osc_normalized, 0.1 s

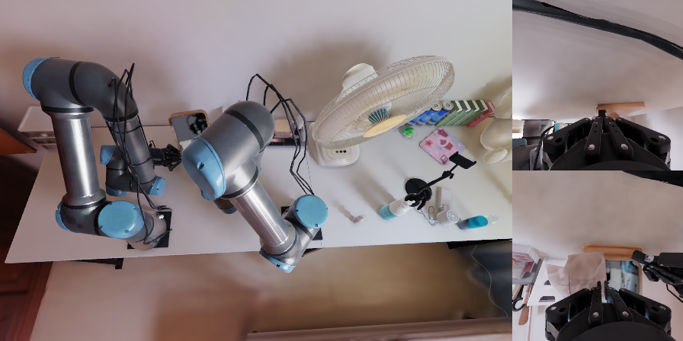R 340 82 94, 86 22 -46, -24 97 0, 9. L 310 167 23, 19 -84 -51, 98 22 1, 0. Camera -187 -97 950, 42 -4 -91, -5 -100 2

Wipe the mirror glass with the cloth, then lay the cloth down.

[0.003, -0.029, -0.005, -0.002, -0.006, -0.019, 1.00, 0.000, 0.006, -0.013, 0.008, 0.011, 0.003, 1.00]
